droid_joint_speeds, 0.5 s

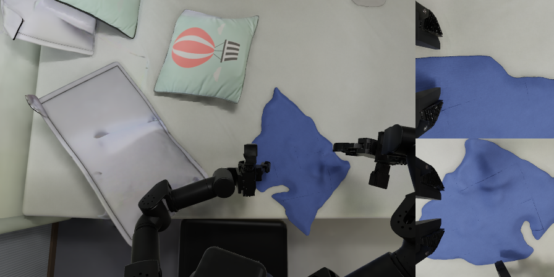R joints 49 -137 -8 -68 38 -58 -24, 444 -402 203, 6 38 -92, 17 91 38, 28. L joints -45 15 -74 -93 110 16 74, 402 -96 41, 35 -17 -92, -3 -99 17, 57. Camera 304 1 1337, 16 9 -98, 2 -100 -8

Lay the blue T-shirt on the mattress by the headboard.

[0.11, 0.01, -0.02, 0.36, 0.27, -0.17, -0.33, 0.66, -0.01, 0.00, -0.02, 0.00, 0.01, -0.01, 0.00, 0.30]
